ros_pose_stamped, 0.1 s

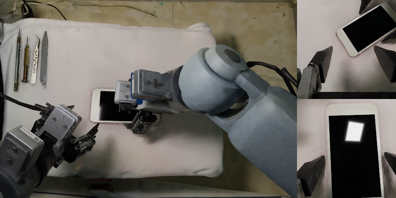R 406 -6 16, 2 42 -91, 100 -3 0, 88. L 372 80 92, 49 -35 -79, -58 -82 1, 62. Camera 301 -2 701, 17 -8 -98, -2 -100 8
right_pose: {position: {x: 0.4063, y: -0.0056, z: 0.0156}, orientation: {x: -0.702, y: -0.679, z: -0.155, w: 0.149}}
right_gripper: {position: 0.0881}
left_pose: {position: {x: 0.3722, y: 0.0802, z: 0.0922}, orientation: {x: 0.903, y: -0.285, z: 0.305, w: 0.099}}
left_gripper: {position: 0.0615}

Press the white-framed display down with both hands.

right_pose: {position: {x: 0.4062, y: -0.0060, z: 0.0189}, orientation: {x: -0.702, y: -0.679, z: -0.155, w: 0.149}}
right_gripper: {position: 0.0890}
left_pose: {position: {x: 0.3812, y: 0.0750, z: 0.0845}, orientation: {x: 0.907, y: -0.287, z: 0.295, w: 0.092}}
left_gripper: {position: 0.0196}
